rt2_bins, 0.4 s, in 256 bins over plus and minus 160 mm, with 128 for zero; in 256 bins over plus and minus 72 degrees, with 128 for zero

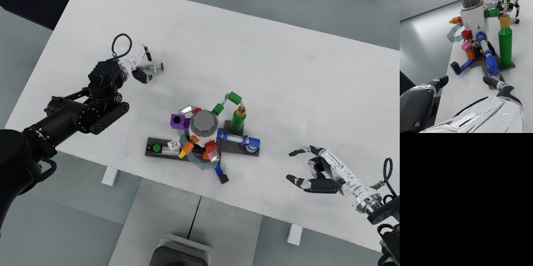R 407 -170 129, -19 92 -33, 95 9 -28, 51, tips -1 93 197, -1 172 206, -11 117 143, -31 122 144, -48 129 144. L 572 285 17, 31 -35 -89, 91 39 16, 46, tips 26 95 198, 28 169 208, 31 119 145, 50 121 142, 66 128 140. Camera 241 -21 760, 25 12 -96, 36 -93 -2

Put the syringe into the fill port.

0 128 128 128 128 128 128 109 128 128 128 128 128 128 128 128 128 128 128 128 128 128 128 128 127 126 128 128 128 255 128 136 127 128 120 126 128 128 128 128 128 128 128 128 128
